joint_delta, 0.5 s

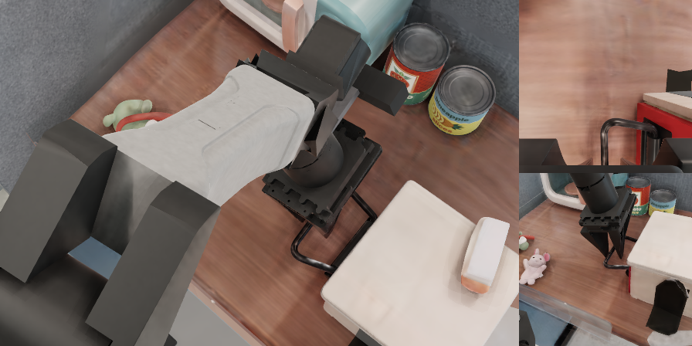R joints 10 98 56 -36 16 4, 287 4 39, 24 -24 -94, 3 -97 25, 30. Camera 70 -109 770, 28 25 -93, 66 -75 0

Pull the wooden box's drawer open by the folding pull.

R499498500508494496470
